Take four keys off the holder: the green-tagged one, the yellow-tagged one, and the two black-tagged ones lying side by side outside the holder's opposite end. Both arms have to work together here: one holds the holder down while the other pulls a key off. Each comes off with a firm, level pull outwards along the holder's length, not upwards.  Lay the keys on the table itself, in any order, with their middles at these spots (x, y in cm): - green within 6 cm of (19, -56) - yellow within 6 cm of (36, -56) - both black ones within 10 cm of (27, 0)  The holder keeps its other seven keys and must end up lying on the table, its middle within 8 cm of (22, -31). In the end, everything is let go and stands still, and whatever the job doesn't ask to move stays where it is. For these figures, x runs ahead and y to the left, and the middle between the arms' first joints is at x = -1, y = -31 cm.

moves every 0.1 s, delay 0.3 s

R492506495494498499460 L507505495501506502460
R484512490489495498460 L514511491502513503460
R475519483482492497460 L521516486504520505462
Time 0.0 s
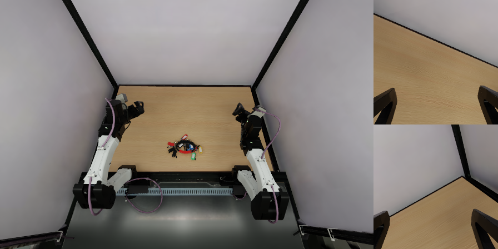C560 R585672379521518596588539474093 L430675383514550585590457511092

R470518479480491496484 L527512484507526506486
R469516477478491495490 L530507485510529506491
R470519476476491494500 L530504485511530507500
R472522474475492494500 L531505485512530507500
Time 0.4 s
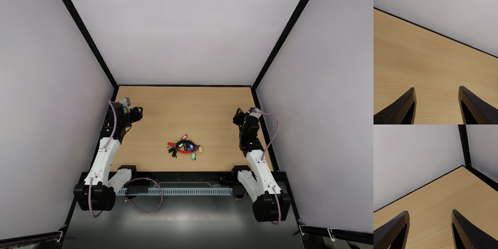C560 R578679376513531594590535475039 L434683379524553581591459501041

R473525473474493494500 L532506484512531507500
R473527473473493494500 L532506483512531506500
R474526473473493494500 L532506483512531506500
R475524473474494494500 L532507482512532506500
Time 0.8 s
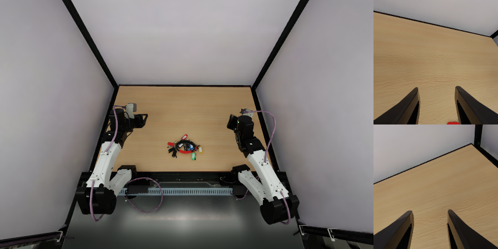C560 R567684369504550586595526481038 L442688374542552575590463476040

R475523473475494494500 L532509482512532506500
R475522473476494494500 L532511481511532506500
R476521473476494494500 L533513480510532506500
R475520473477494495500 L534513479510533506500
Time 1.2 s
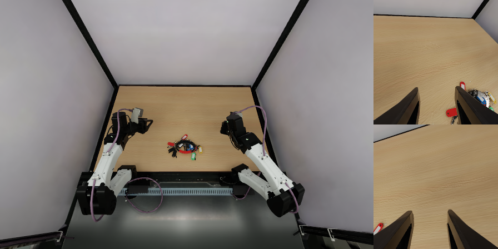C560 R556692362498572569598516487038 L450693369557550565582470451040

R473519473476493496500 L533514478510533505500
R471519472476492497500 L532516477509532505500
R470517472476492497500 L531518475508532505500
R469518471475491497500 L531518474507532505500
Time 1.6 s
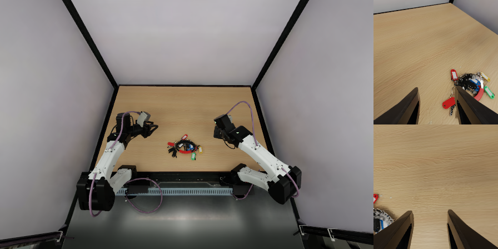C560 R548701356499587549600506493038 L458698364570551550567478429040

R468518471475491497500 L530519473507532505500
R469519471475491497500 L529517474507531504500
R469518470475491497500 L529513475507531503500
R472520473478492497500 L529511476508531503500
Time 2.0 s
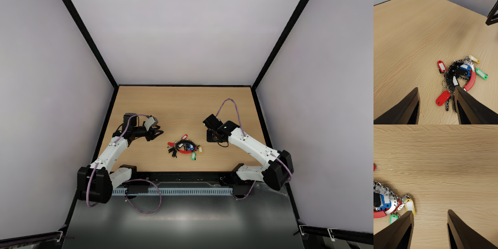C560 R538709349499597526600501502038 L466705358578554531546485412040

R474521477481494498500 L529508478508531502500
R480524483487496499500 L529505480509531502500
R482524490493498500500 L528505481508531501500
R487515495497500501500 L528507480508531501500
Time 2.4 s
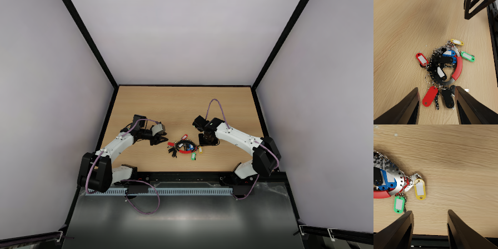C560 R529717343501600504599498512038 L474713351580559510520489403040

R492509496 L527508479507530501500
R498504496 L527509479506530502500
R500502495 L526509480506529502500
R501502495 L518504487505521501500
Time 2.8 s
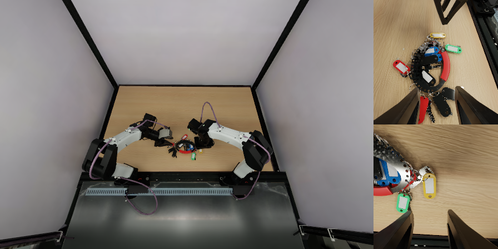C560 R525723341501600499599499513038 L482719345577563491492495400040

R502502494 L513507490504516501500
R502502494 L510508492503512500500
R502502494 L513510493503512501500
R502502494 L511506495502509500500
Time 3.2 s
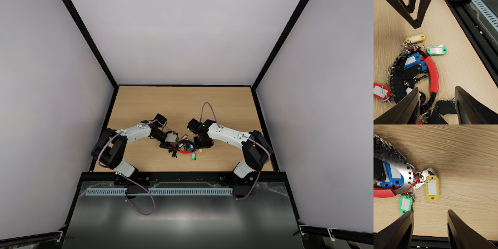C560 R525723342500600499599500513038 L488723340572565476470498405040

R502502494 L510503500503506499500
R502502494 L509501503503503497500
R502502495 L510502504503503497500
R502501497 L509504502502503498500
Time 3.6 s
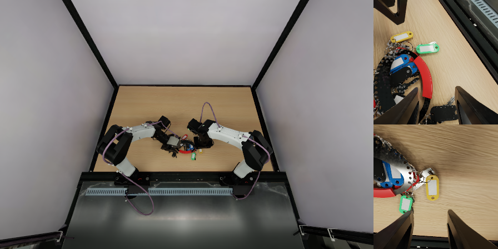C560 R524723341500600499599500513038 L490728337568567470462497407040

R502501498 L508505500
L508506500
L507505499
L505504499
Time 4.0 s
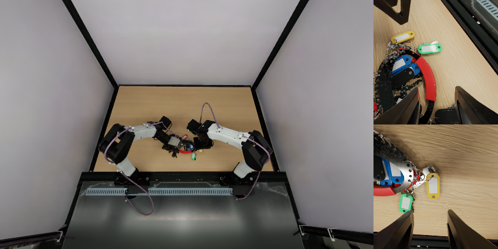C560 R524723341500600498599500513038 L491730338568567471461499408040

L504502498
L502501497
L502500496
L501500496
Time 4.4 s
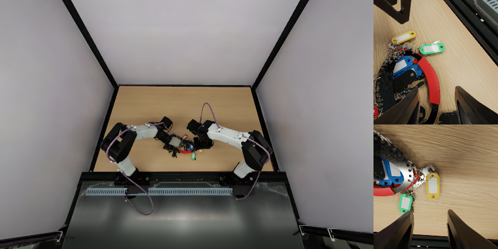C560 R524723341500600498599500513038 L493731339568567472460502408040

L501500495
L501501495
L501500496
L501500495
L501501495
L501501495
L501500495
L501501495
L501501495
L501500495
L501501495
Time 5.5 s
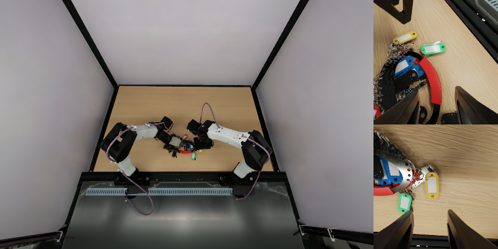C560 R525723340501600498599499513038 L493731339568567472460502408040

L501501495
L501501495
L501500495
L501501495
L501500495
L501500496
L501500496
L500500496
L500500496
R501509500500498500500 L500507498
R502517499 L500512499
R502519500 L500513499
R498517503502498502500 L500514499
R494512507503498504500 L500513499
R493510508503498504500 L500512499
R493506507503498503500 L499512499
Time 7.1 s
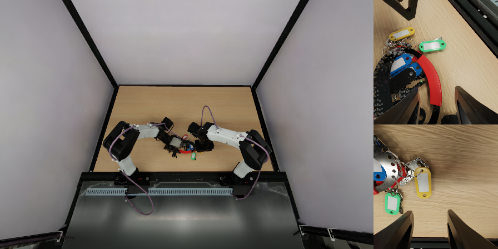C560 R528728338505600494599496513038 L493734339568568471460500408040

R494503507503498503500 L500510499
R495500506502499503500 L500507499
R495499506502499503500 L500506499
R496499505502499502500 L499506499
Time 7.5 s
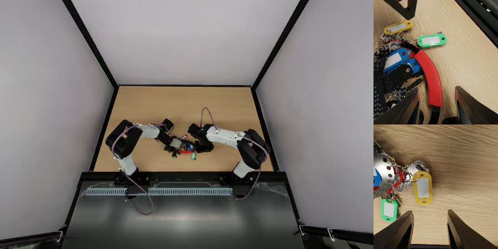C560 R527731338504600495599497514038 L493738339568568470460500408040

R496499505502499502500 L499507499
R496499505502499502500 L499508498
R496499505502499502500 L499505497
R496499505502499502500 L499503497
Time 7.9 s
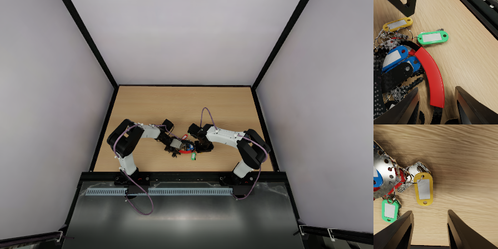C560 R527731338504600496599497514038 L493740339568567471460500408040

R496499505 L498503497499500499460
R497499504 L498503497498500500460
R498499503 L498503497498500500478
R499499503 L498502497498500500484
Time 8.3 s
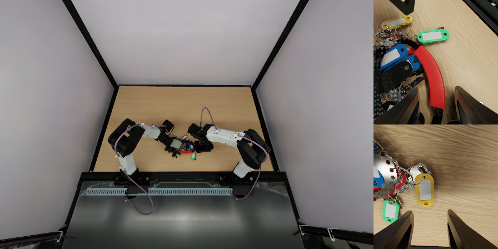C560 R526731339503600496599498515038 L493740340568567471460501408021

R499499502 L498502497498500500484
R499499502 L498502497498500500484
R499499502 L498502496
R499499502 L498502497
R499499502 L498502496
R499499502 L498502496
R499499502 L499502496
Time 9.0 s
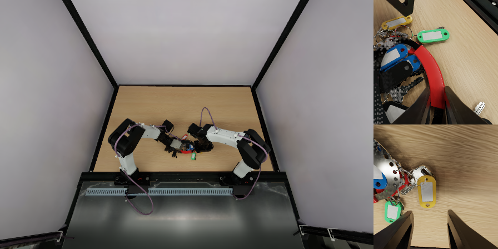C560 R526731339502600497599498515038 L493741340569567471460502408016

R499499502 L498502496
L498502496
L498502497
L498502497
L498502497
L498502496
L499502496
L499502496
L498502496
L498502497
L498502497
L498502496
L498502496
L498502496
L498502497
L498502497
L498502496
L499502496
L499502496
L498502496
R499507501 L498502496
R498514502 L498502496
R499517502 L498502496
R500517500 L498502496
R503515498 L498502496
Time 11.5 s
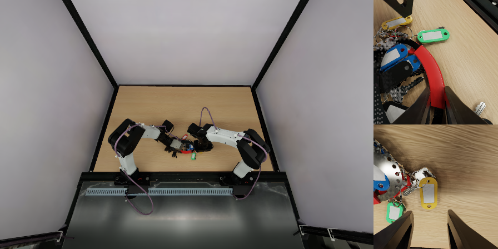C560 R525732340502600497599499515038 L493741340569567472460502408016

R505514496 L499502496
R505513496 L499502496
R504513496 L498502496
R503511496 L498502497
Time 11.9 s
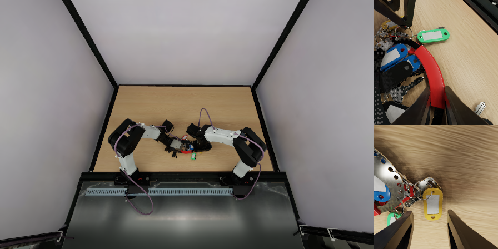C560 R524735341502600498599499515038 L493741340569567472460502408016

R502510497 L498502497
R502509497 L498502496
R502508498 L499502496
R502508498500501501462 L498502496
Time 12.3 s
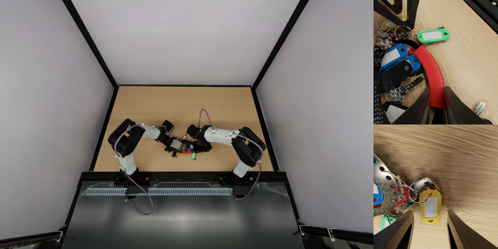C560 R525736341502600497599498516038 L493741340569567472460502408016

R501508498500500501462 L498502496
R502507496499500501479 L498502496
R501507496499501501480 L499502496
R501507496499501501479 L498502496
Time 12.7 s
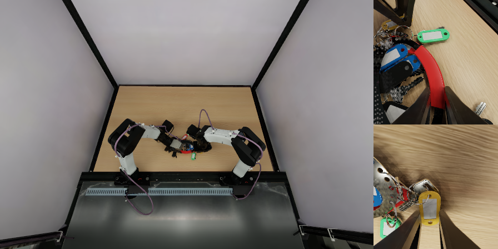C560 R525737341503600498599498516021 L493741340569567472460502408016

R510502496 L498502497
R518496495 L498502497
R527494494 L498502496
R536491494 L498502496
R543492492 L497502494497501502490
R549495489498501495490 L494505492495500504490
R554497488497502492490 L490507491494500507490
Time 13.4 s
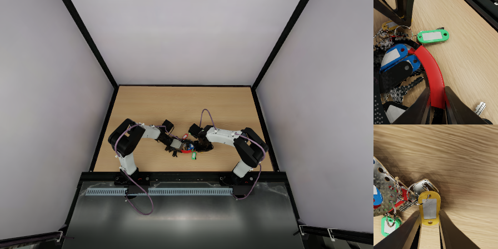C560 R526735342497600500599503517021 L495740341571565473460506409016

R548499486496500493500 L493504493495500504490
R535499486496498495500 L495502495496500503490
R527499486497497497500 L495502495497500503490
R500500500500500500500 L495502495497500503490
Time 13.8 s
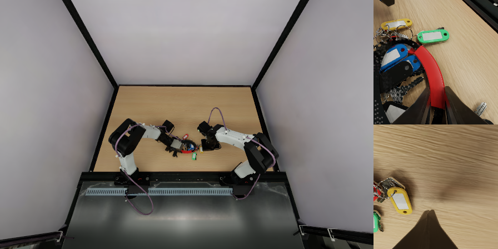C560 R538732343498600501599502513000 L495741340570566472459504409016

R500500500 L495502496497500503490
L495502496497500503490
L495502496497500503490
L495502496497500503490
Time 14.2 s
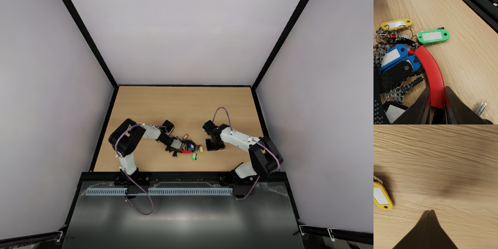C560 R542732342499600500599501514000 L495741340570566472459504409016

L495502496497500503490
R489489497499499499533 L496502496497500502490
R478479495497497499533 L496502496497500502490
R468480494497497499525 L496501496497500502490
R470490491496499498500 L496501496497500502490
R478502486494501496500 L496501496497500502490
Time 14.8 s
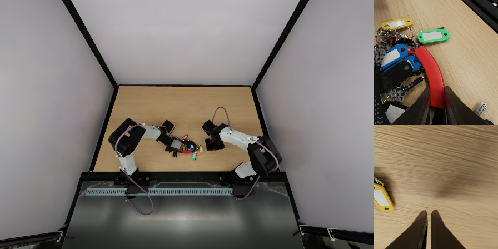C560 R539729344499600501599501516032 L494741340570566471459504409016

R484505486494503496500 L496502497497500502490
R488503490496503497500 L496501497497500502490
R492505493497503498500 L496501497497500502490
R496508494498502499500 L497501497497500502490
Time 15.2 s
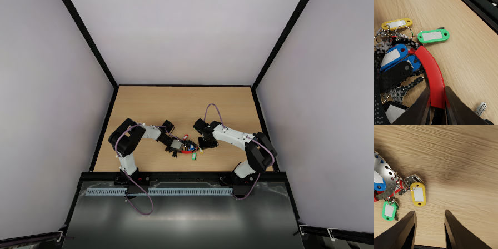C560 R529727343499600500598501519032 L494741339570566471459504409016

R498511494498501499500 L497501497497499502490
R497512495 L497501497497499502490
R498514494 L497501497497499502490
R498516494 L497501497498500502490
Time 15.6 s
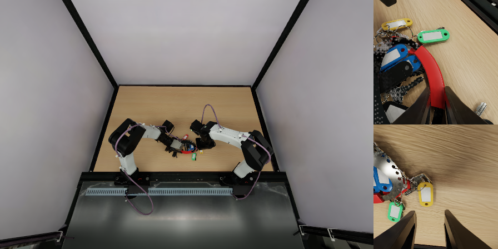C560 R528727342500600499598500517032 L494741339570566471459504409016

R500515493497501498500 L497501497498500502490
R501512492497501498500 L497501498498500502490
R502510491497501498500 L497501497498499502490
R502508491 L497501498498499502490
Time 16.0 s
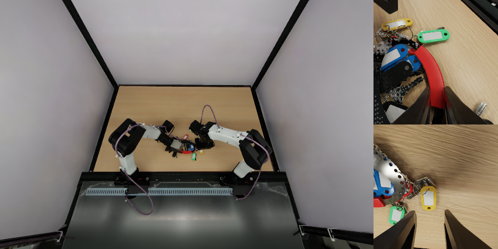C560 R526729343500600500598500517032 L494741339570566471459503409016

R502508492 L497501497498499502490
R503508492 L497501498498500502490
R503508492 L497501498498500502490
R503508492 L497501498498500502490
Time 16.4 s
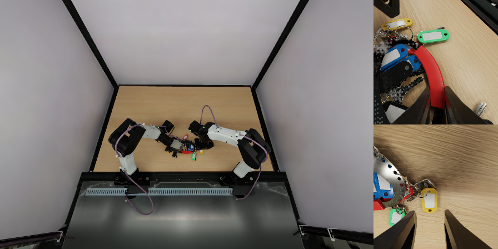C560 R526730343500600499599500517032 L494741339570566471459503409016

R503508491 L497501498498499502490
R503508491 L497501498
R503507492 L497501498
R502505493 L497501498
R502505494 L497501498
R502505494 L497501498
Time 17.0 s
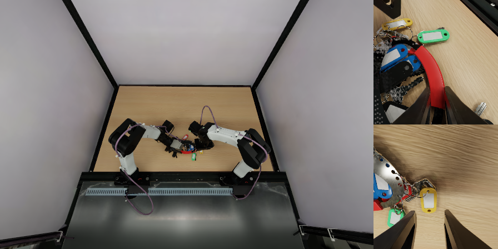C560 R526731342501600499599500517032 L494741339570566471459503409016

R502505494 L498501498
R502505494 L498501498
R502505494 L498501499
R502505494 L498501498
R502503495 L498501499
R501501497 L498501499
R500500499 L498501499
L498501499
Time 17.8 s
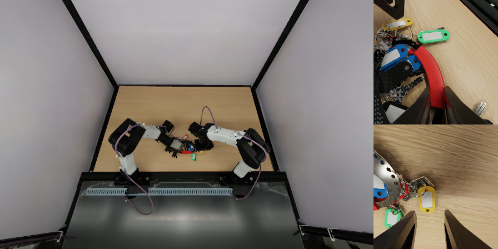C560 R527732341502600497599499517032 L494741339570566471459503409016

R498504498 L498501499
R496508496 L498501499
R496508496 L498501499
R497508497 L498501499
R498507500 L498501499
R499507501 L498501499
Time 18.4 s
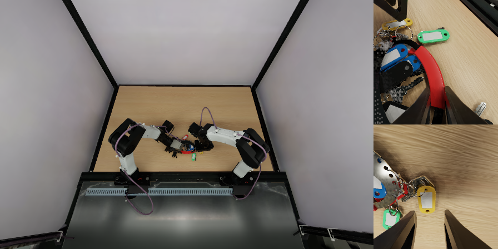C560 R526733340502600497599498517032 L494741339569566470459502409016

R499507500 L498501499
R499506500 L498501499
R499506500 L498501499
R499506500 L498501499
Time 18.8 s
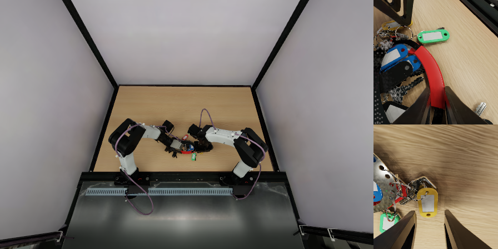C560 R526736340502600497599498517032 L494741339569566470459502409016

R499505500 L498501499
R499503500 L498501499
L498501499
L498501499
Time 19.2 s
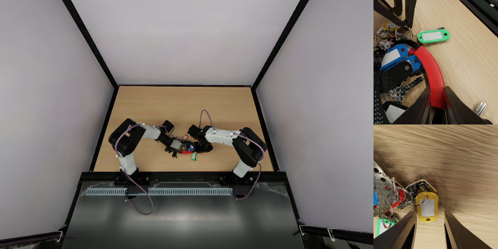C560 R526737340502600497599498517032 L494741339569566470459502409016

L498501499
L499501499
L499502500
hold
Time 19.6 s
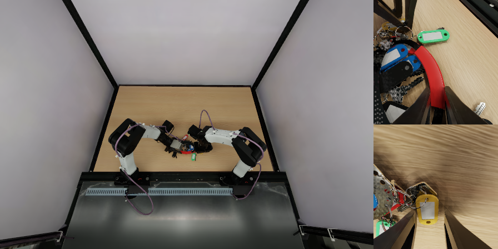C560 R526737340502600497599499517032 L494741339569566470459502409016

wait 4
R501500500500501500468
R501500500500501500468
R501500500501501500479
R502500500501500499480
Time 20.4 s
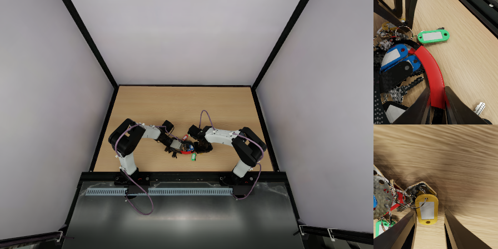C560 R526738340501600497599500516021 L494741339569566470459501409016

R502500500501500499479
R502500500
R502500500
R502500500
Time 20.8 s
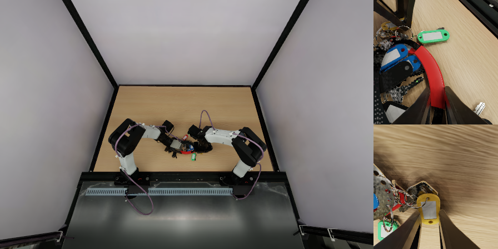C560 R525738340501600497599500515021 L494741339569566470459501409016

R502500500
R502500500
R502500500
R502500500
R502500500
R502500500
R502500500
R502500500
R502500500
R508497500
R513495499
R519493500
R524492498
R531491498
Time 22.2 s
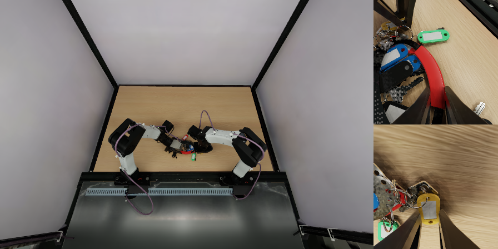C560 R525738340500600499599500516021 L494741339569565470459501409016

R537490497497501496490 L498502500
R542491496497502494490 L496503499
R546492494497502492490 L494504498498499504490
R550491493497503491490 L492505497497499505490
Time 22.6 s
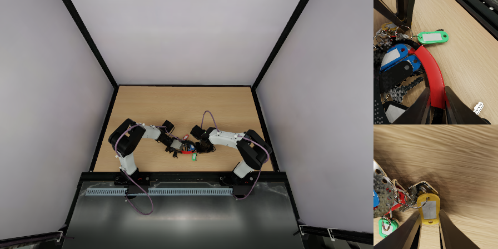C560 R527736340494600501598506519021 L495740339571564470459504409016

R534487495498499497490 L497500499
R524487499 L498500499
R514490499 L498500499
R511492499 L498500499
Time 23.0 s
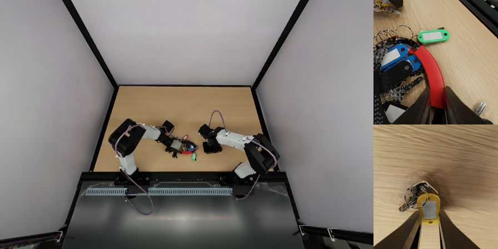C560 R541735339501600499599499514021 L494741339570565471460502409016

R509493498 L498500500
R510492499 L498500500
R509491500 L498500500
R508491500 L498500500
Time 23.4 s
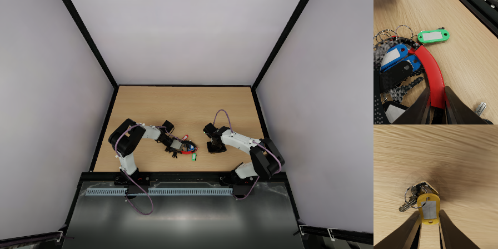C560 R546733338502600499599498516021 L494741339570565471460502409016

R508492500 L498500500
R508493500 L498500500
R505494500 L498500500
R502495500 L498500500
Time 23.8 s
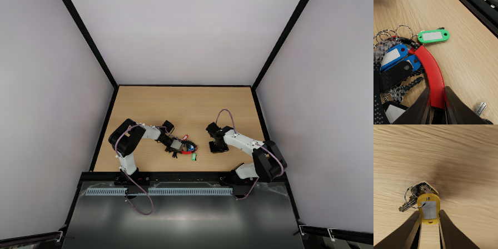C560 R549732338502600499599498516021 L494741339570565471460502409016

R500495500 L498500500
R500495501 L498500500
R499495501 L498500500
R499496501 L498500500
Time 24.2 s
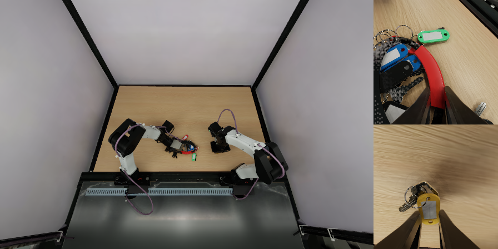C560 R550731338502600499599498516021 L494741339570565471460502409016

R499496502 L498500500
R498496502 L498500500
R498495502 L498500500
R498495502 L498500500
R498495502 L498500500
R498495502 L498500500
R498495502 L498500500
R498496502 L498500500
R497496503 L498500500
R496496503 L498500500
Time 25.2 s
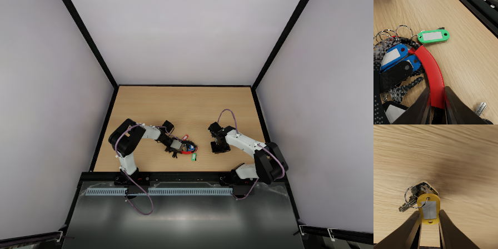C560 R551731338503600498599498517021 L494741339570565471460502409016

R496497503 L498500500
R496497503 L498500500
R496497503 L498500500
R495497503 L498500500
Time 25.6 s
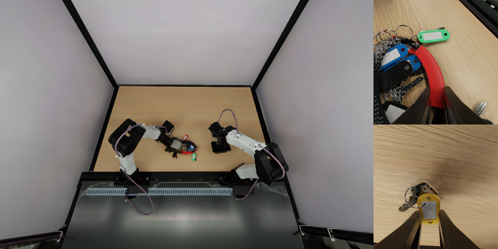C560 R551731338503600498599498516021 L494741339570565470460502409016

R495497503 L498500500
R495497503 L498500500
R496497503 L498500500
R495497503 L498500500
R496497503 L498500500
R496497503 L498500500
R499496515 L498500500
R503496526 L498500500
R506495539 L498500500
R508496546 L498500500
R507497547501497501490 L498500500
R507497548501497502490 L498500500
R507497548501496502490 L498500500
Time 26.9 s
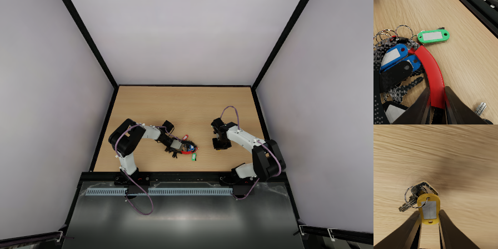C560 R554730346502600497599498513021 L494741339570565470460502409016

R508497548502497501490 L498500500
R509497548502497501490 L498500500
R509497547501497501490 L498500500
R510498546 L498500500
